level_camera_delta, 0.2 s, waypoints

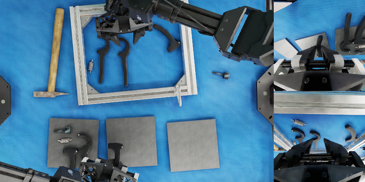R -26 798 173, 4 94 -33, 99 1 13, 40. L -56 770 -190, 17 98 12, -96 13 27, 16. Camera 836, 1 100 3, 100 -1 0

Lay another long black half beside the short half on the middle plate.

R503506498499499498501 L507528492502505502484
